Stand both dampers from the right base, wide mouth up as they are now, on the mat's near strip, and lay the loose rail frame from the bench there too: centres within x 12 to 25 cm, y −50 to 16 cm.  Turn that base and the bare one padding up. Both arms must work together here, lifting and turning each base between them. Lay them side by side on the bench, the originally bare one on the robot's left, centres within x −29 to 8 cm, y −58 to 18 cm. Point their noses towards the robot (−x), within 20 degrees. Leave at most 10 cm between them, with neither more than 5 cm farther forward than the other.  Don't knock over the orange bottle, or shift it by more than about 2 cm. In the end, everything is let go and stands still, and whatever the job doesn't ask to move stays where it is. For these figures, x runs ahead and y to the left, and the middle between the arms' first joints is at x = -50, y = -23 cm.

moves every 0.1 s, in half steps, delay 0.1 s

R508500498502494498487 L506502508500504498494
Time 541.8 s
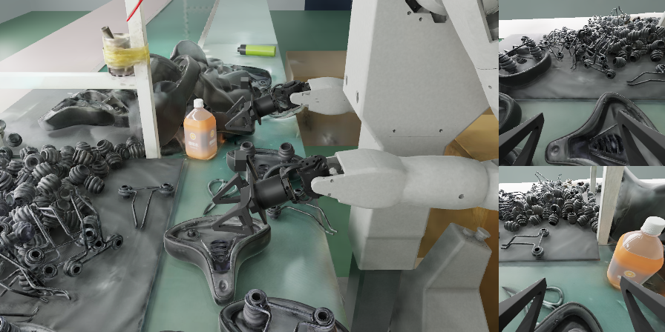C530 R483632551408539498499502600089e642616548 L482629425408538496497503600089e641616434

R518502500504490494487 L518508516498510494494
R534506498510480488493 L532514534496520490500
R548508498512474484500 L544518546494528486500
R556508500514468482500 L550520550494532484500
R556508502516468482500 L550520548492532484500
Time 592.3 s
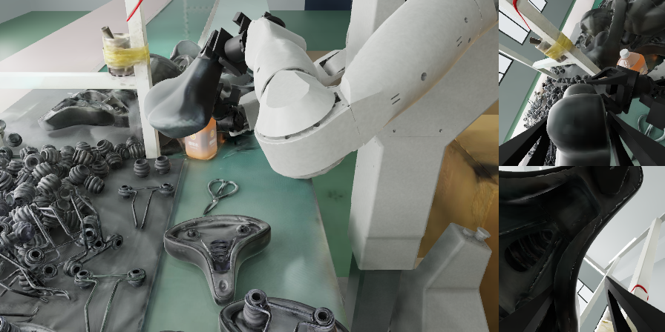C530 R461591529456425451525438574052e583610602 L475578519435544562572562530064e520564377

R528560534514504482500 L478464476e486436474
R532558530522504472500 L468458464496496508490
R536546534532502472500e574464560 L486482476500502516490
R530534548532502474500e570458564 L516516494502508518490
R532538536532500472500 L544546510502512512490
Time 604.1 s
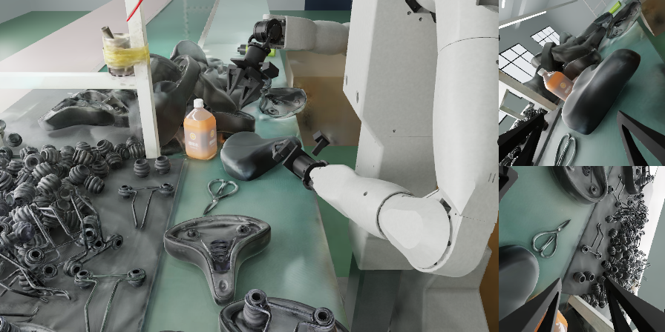C530 R490609531460575448434437459053e597594622 L525646526457506590568568528088e580608379

R490526486512502490500 L490482470508492492500
R488528476514498490500 L490476460514490486500
R488524490512502492500 L490484470510494494500
R486528474514500490500 L486476458516490486500
R484532464518498488500 L484472450520488482500e530482472
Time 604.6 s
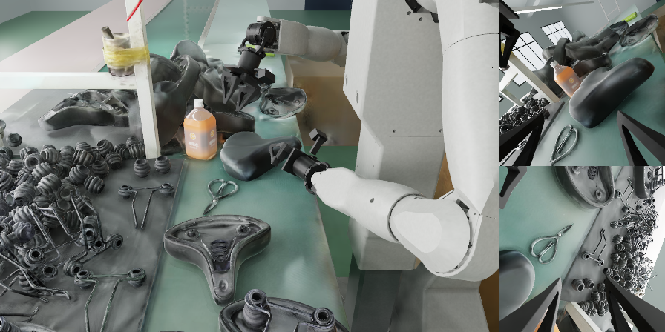C530 R488610523464580452434441453053e585600615 L523642519453502588574556538088e585604374

R482534444518496486500 L480466438524486474500e534476466
R474526442518498488500 L488476434524486474500
R474528446518496488500 L490478436524488474500
R476528446518496488500e420510452 L486480436524488474500
R478532448518498488500e420502456 L482480436524486474500
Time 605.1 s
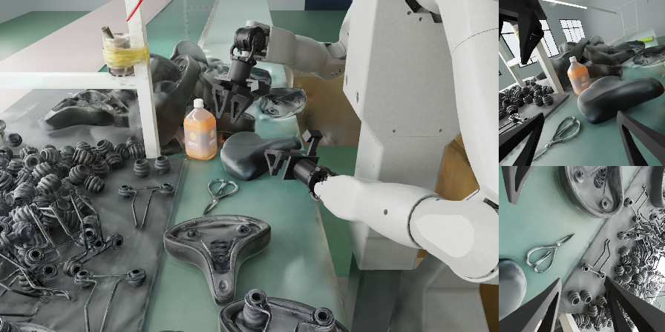C530 R484614508473587458433452443053e570606604 L520636507445495583579527554088e590600368

R478532448520498488500 L482484436522486476500
R474532450520498490500 L486486438522488474500
R480532444518496488500 L486492438524488474500
R484536444518496486500e422484454 L484492438522488474500e520472474
R482538446520498488500e418476460 L482496438522488474500e520474476
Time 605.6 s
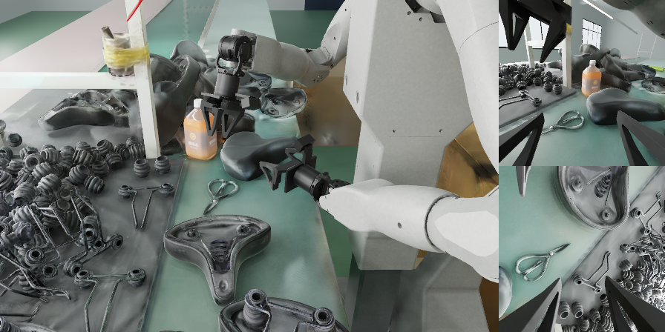C530 R480619490482593467435464433053e550606589 L514633490433492574574490566088e594593360

R476534450522498490500e416472456 L488498438524488474500
R472534452522498488500 L490502440522488472500
R476530446520496488500 L486504440522488472500
R482534442518496488500e432474442 L484502440522488474500
R486540444520496488500e432464448 L484504440522488474500e520474480
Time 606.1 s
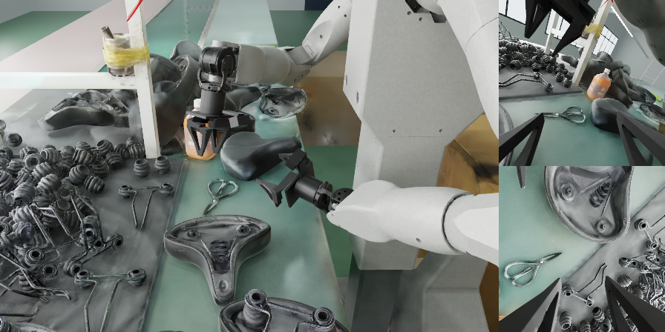C530 R476624473490597478438477426053e533601575 L511633476424494564560456567088e597587355

R482540450522498488500 L486508440522490474500e526476482
R468532454520500492500 L492512442522488472500
R478532448518498490500e444464434 L496520444522490470500
R490544446520494488500e442456436 L490516442522490472500
R486544450522496488500e446456430 L484514440522490474500e526478486
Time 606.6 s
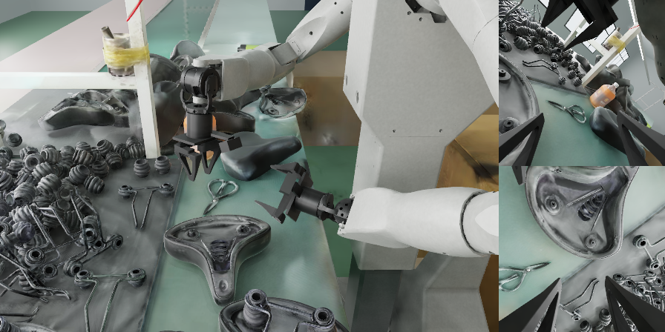C530 R474631458500599489442491419053e520594559 L508636462417500556539428557088e601581351

R468532452522498492500 L484518440522490472500e530480488
R474528448520498492500 L492526442524490468500
R486538446520496490500e468462412 L504536446524492466500
R492544450520496490500e470458414 L496528444522492470500
R484538462520498492500 L488518448518492474500
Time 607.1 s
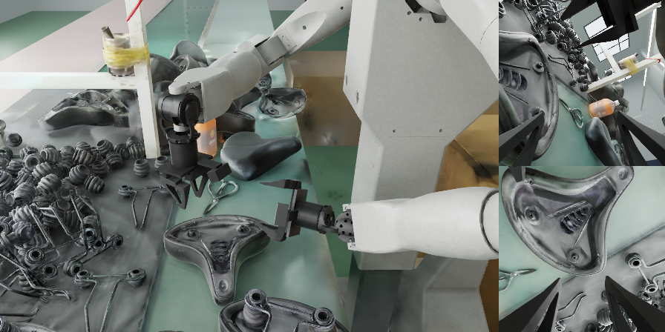C530 R470638442507600501447504416052e511584541 L504640447412509547513409541088e605576348

R478520478516502496500 L492512466512496482500
R486522486514500496500e486468452 L496510476510498486500e512488494
R494528492514500494500e484466458 L498512478510498486500e514492496
R486528500516502496500 L502516478508498486500
R482516500512502498500 L504514486506500488500
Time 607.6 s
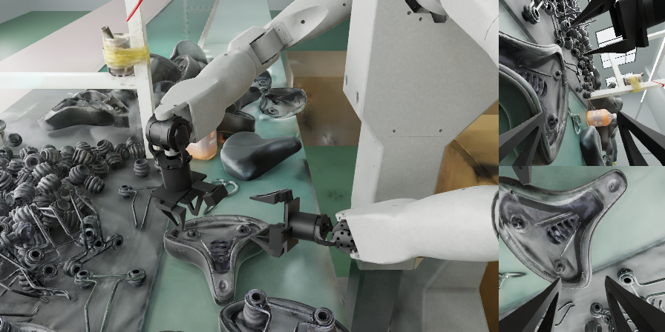C530 R466641433509599507449511415052e507577527 L501642439411515544499405530088e607573346

R492516502512502498500 L502508490506500490500
R496520508512504496500e492480482 L498502492502502494500
R496522512512504496500e490476484 L498502492502502496500
R486516514512502500500 L498504492504502494500e520502504
R482510510510504500500 L498506490504500492500e524504506
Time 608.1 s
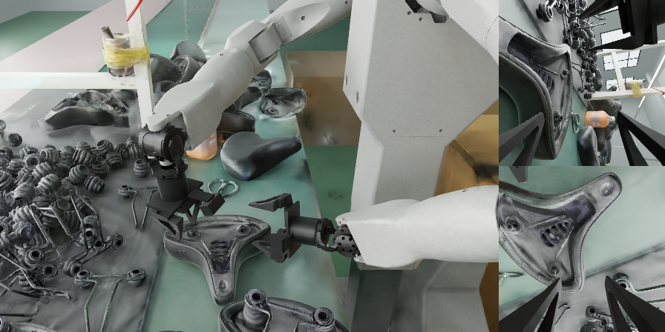C530 R465642429511599510451514414052e506573521 L500643436412517544494403525088e608572346

R492518510510502498500 L506510492504500492500
R498518514510504498500e500492488 L514514506502502492500
R498518520508504498500e498494498 L506506506
R494514526510504500500 L500500506
R488510526508506500500 L500498506
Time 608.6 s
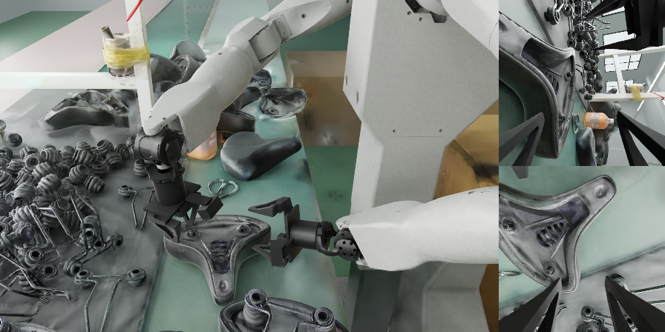C530 R465642427512599510452515414052e506570517 L501645434412519543490403523088e610572346

R492514526508506500500 L500498506
R494516526508504500500
R494516528510504500500
R494516528510506498500
R494516528508506498500
R494516526508504500500
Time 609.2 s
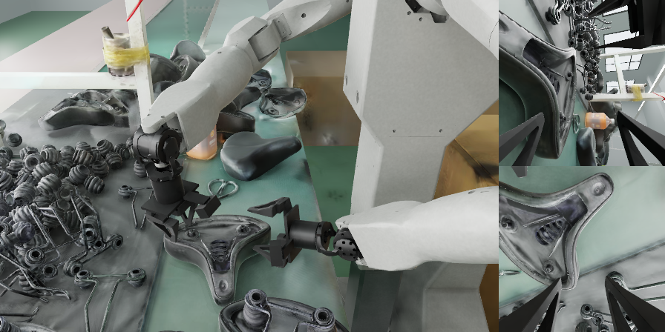C530 R465642427511599510452514414052e506570517 L501645434412520543490403523088e610572346

R494516528510504500500
R496516528510506498500
R494516528508506498500
R496516526508504500500
R496516526508504500500
R498526532508504496500
R500538534508504494500
R506560540506504492500
R510572544504504490500
R512564542504504490500
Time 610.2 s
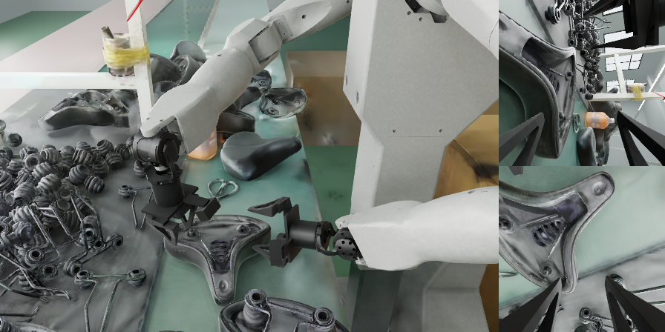C530 R466646426514599507454513412052e507572517 L501645435412520543490403523088e610572346

R506558544508504494500
R500554542510506498500
R500550536510504498500
R502544534508504498500
R504542534510504498500
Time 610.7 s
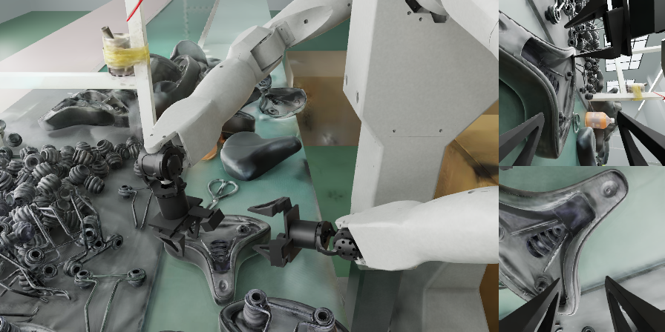C530 R467654429517598506453513413052e509576518 L501645435412520543490403523088e610572346

R502534532510504498500
R500532530510504498500
R498532532510504498500
R500534532510504500500
R504534528508504500500
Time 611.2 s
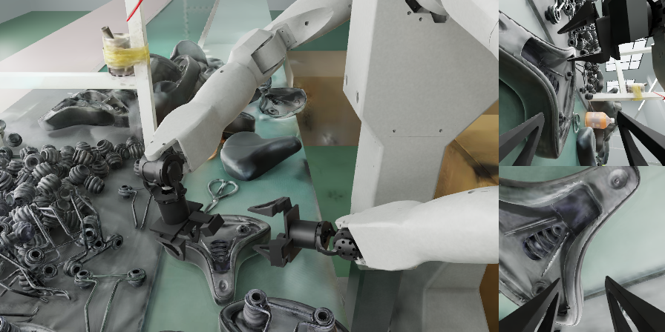C530 R467658431517598507453514413052e510577518 L501645435412520543490403523088e610572346

R504528528508504498460
R502524528510504498460
R498520530510504498461
R496520522506504500481
R498518520506502500482
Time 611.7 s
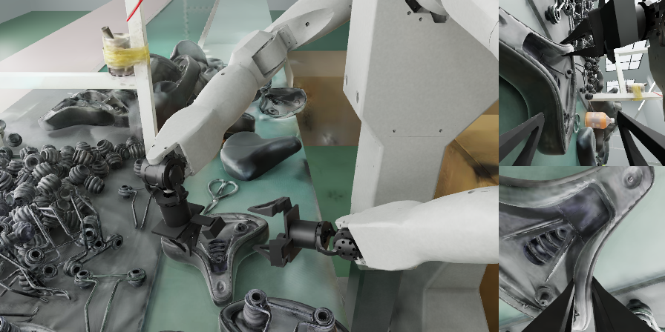C530 R468659432517598508453516413018e510578519 L501645435412520543490403523088e610572346

R498518520506502500482
R496518520506502500490
R498520520506504500490
R498518520506502500490
R498518520506502500490
R498518520506504500490
R498518520506504500490
R498520520506502500490
R498520522506502500490
R498518520506502502490
R496518522506504502490
R496520522506504500490
R496520522506504500490
R496520522506504500490
R498512528500502500490
R500506536494500500490
R508494552482498498490
R504488580476498494490 Le518510508
R506490600472496492490e498526654 L506504500500496504500e532520516
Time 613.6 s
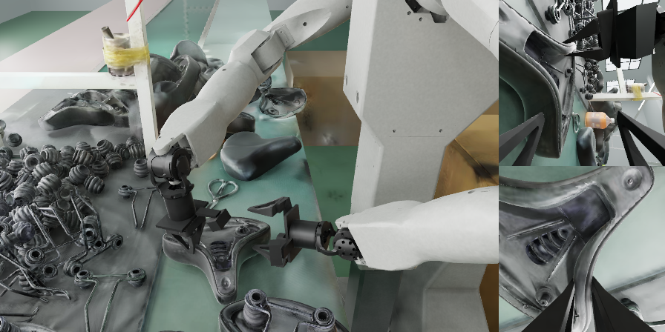C530 R470656431516599496457504410018e509579527 L501645434412520543490403524088e611572346

R510492612472492492490e508526656 L518510502500490506500
R514498618476490494490e516524650 L542528512500482506500
R516502618478488494490e522522642 L540526508498476512500
R512508608486490494490e524516616 L504520514500482510500e544558552
R508518594494494494490e522514588 L476518518502490502500e524556548
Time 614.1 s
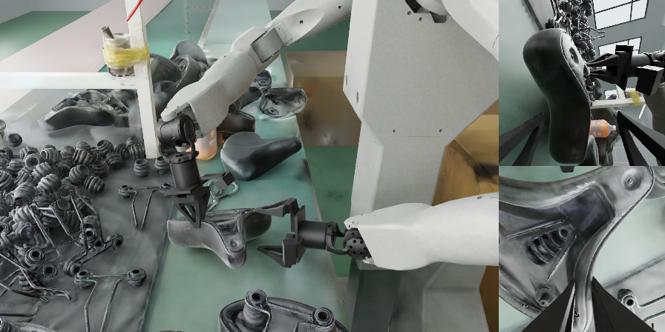C530 R473648445522593470466478408018e510583554 L505647436406512532496403525088e618580353

R502526572 L468510512502494502500
R502528550508502498490 L468500510
R504528540510500498490 L470502504
R504528536508500498490 L474502504
R502528534508502496490 L478502506
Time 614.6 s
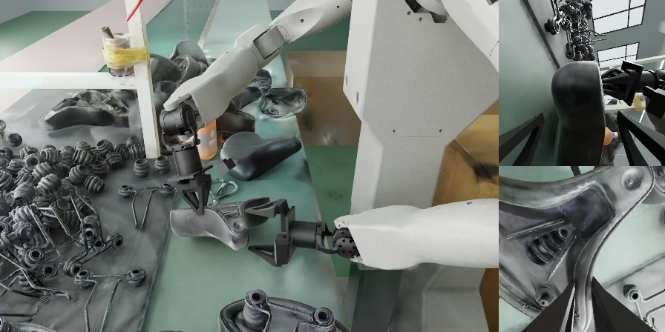C530 R473647451523591467468475409018e511583564 L498648438405511529496403524088e619587359

R502528534508502496490 L484504508
R502530534510502496490 L490504506
R502530532510502498490 L490502504
R502530532510502498490 L488504504
R502530532510504498490 L484504504
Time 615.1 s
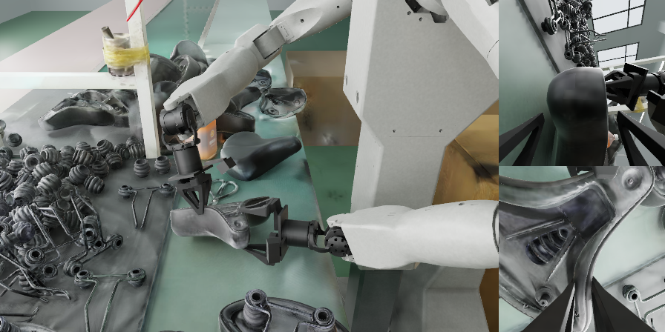C530 R473646451523591466468474409018e512583564 L495649439405511529496403524088e618590360

R500530532510504498490 L488502504
R500530532510504498490 L496500502500500500460e506508508
R500530532510502496490 L502502502500500498460
R500530532510502496490 L502502500500500498460
R502530530510504498490 L502504500500500500460
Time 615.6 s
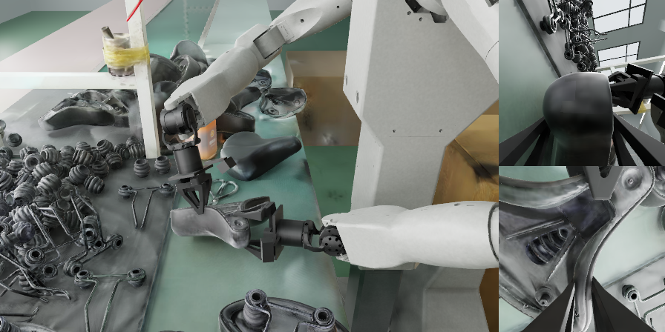C530 R473646451523591466468474409018e512583565 L493649440405511530496403524069e617591362

R502528530510502498490 L502502498500500500460
R500530532512504498490 L502502498500498500460
R500530532512504498490
R500530532510502496490
R500530532510502496490
R502530530510504498490
R502530530510504498490
R500530532512504498490
R500530532512504496490
R500530532510504496490
R500530532510502496490
R502530530510502498490
R502530530510504498490
R500530530512504498490
R500530532512504496490
R500500500500500500490
R500500500
R498508510
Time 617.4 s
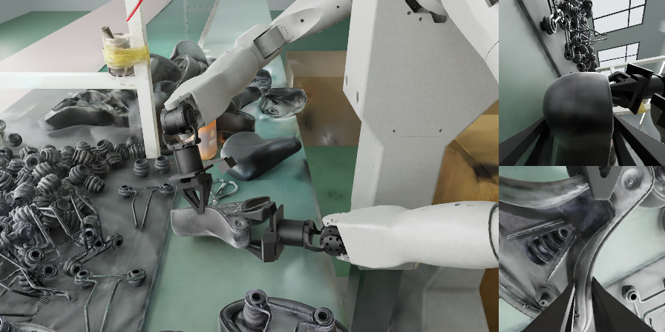C530 R474646451523591465469473409018e512583565 L493649440405511529496403525069e618591362

R498514516
R498514516
R498514516 L498498500500500500517
R498512514 L500500500500500500517
R498510512 L500500500500500500516
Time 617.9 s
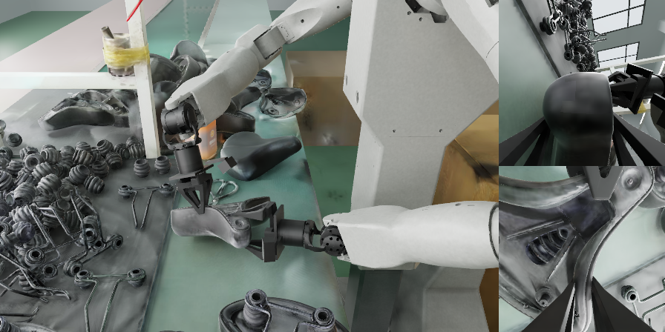C530 R473646451524591465469473409018e512584565 L493649440405511529497403525081e618591362

R498508508
R500508506
R500506506
R500506506
R500506506 L498496492
R500506506 L498494484
R500506506 L498496482
R502506504 L500498486
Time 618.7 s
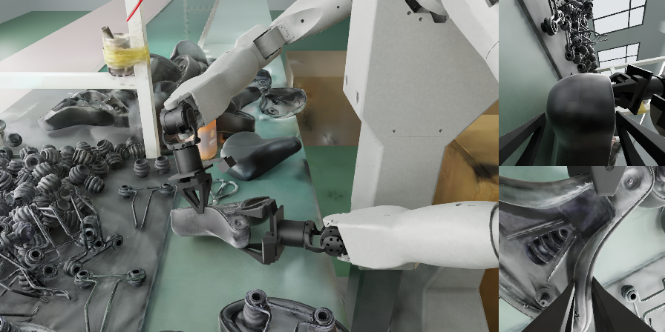C530 R473646451524591465469473409018e512584565 L493649439405512529496403524084e618591361

R502504502 L500496488
R502504502 L500496488
L498494484
L498494482
L500496490500500500460
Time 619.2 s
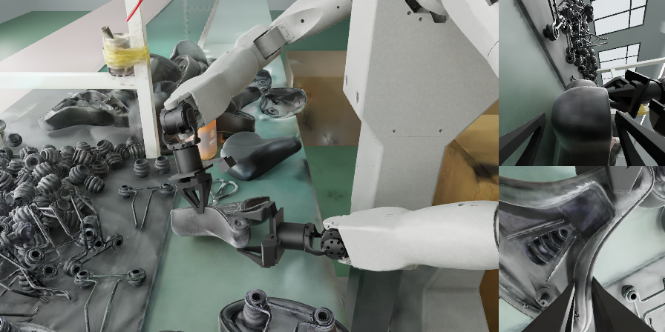C530 R473646451524591465469473409018e512584565 L492648435405512529496403525084e618589360

L502500496500500500460e508500502
L502500500500500500460e508504506
L500500498500500500460
L500500498500500500460
L500500498500500500460
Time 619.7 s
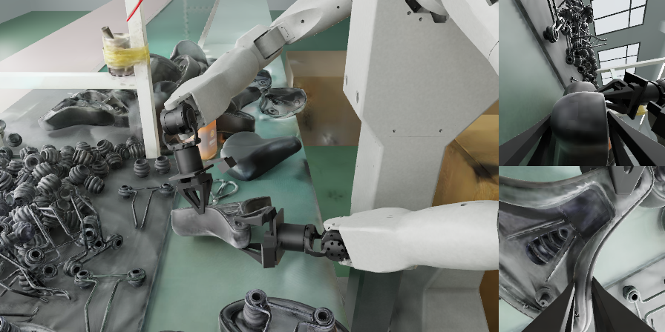C530 R474646451524591465468474409018e513584566 L493648435405512529496403524064e618588359

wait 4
R498492506496502502490 L496490504496500502490
R496486512492504504490 L494482508492502504490
R490468528482508508490 L486460522482508510490
R484452542472512512490 L478442532474510514490
R480442552466514516490 L472426542466514516490
R480438558464516516490 L470418546466514518490
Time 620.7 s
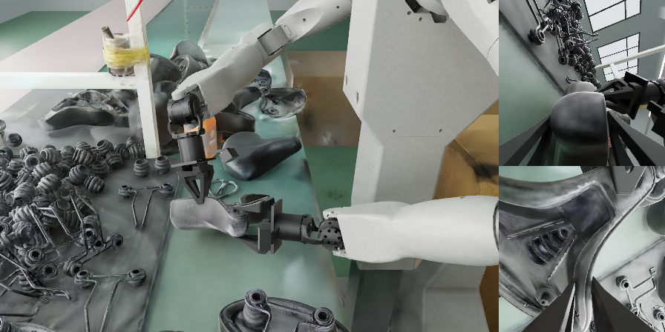C530 R472640458515585450466457416018e518584578 L490639440406510532504409541064e614587357

R484438556464516516490 L472420546466514518490e464490486
R484442554464516516490 L474422546466514518490e466494490
R486446554464514516490 L476426548466514518490
R486450554464514516490 L476430548468516518490
R486450552462516516490 L476428548466516518490
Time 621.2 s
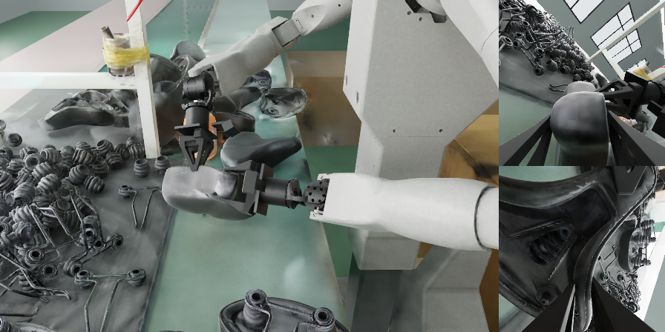C530 R468628469498569427465432436018e529584598 L485624450409509539520426564064e606585354

R486452550462514516490e568508560 L476430546466514518490
R486454548462514516490e568510552 L478432550468516518490
R486458546464514516490 L478436548466516518490
R488460544464514516490 L480438546466514518490
R488458544462514516490 L480438546468514518490e464512510
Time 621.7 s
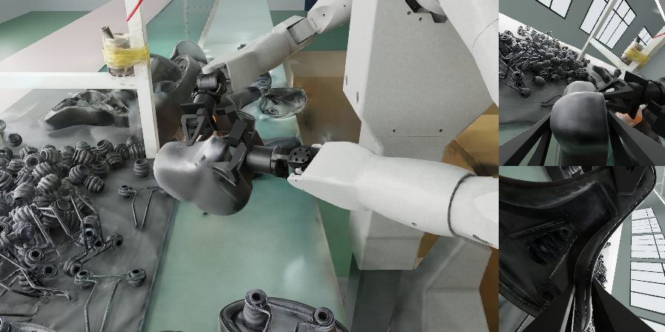C530 R465618480481541411470411465018e544586612 L480610461413511548538453580063e596585353

R486462542462516516490 L480440546468514518490e462514512
R486464540462516516490 L480446546466514518490
R484464538462514516490 L480446546466514518490
R480464536462514516490 L478444542466514518490
R480466534464514516490 L480446542468514518490
